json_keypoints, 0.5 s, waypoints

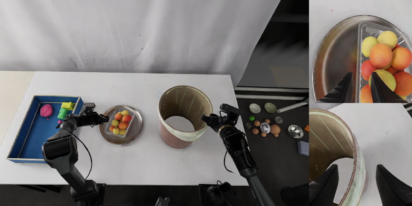R 269 -264 329, 73 -6 -68, -30 -92 -24, 45. L 386 277 87, 47 -50 -72, -27 -86 43, 22. Camera -102 20 1051, 52 -2 -85, 1 -100 3
{"right": {"points": [180.7, -257.0, 410.4, 278.6, -234.5, 337.2, 259.2, -294.5, 321.6]}, "left": {"points": [329.6, 337.7, 173.9, 380.4, 259.2, 95.9, 391.7, 295.0, 78.2]}}

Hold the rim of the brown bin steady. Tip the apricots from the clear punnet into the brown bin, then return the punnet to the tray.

{"right": {"points": [219.2, -260.3, 393.1, 307.0, -233.0, 309.7, 288.1, -291.9, 294.7]}, "left": {"points": [369.4, 322.8, 132.3, 416.1, 234.6, 62.6, 426.6, 267.5, 40.1]}}
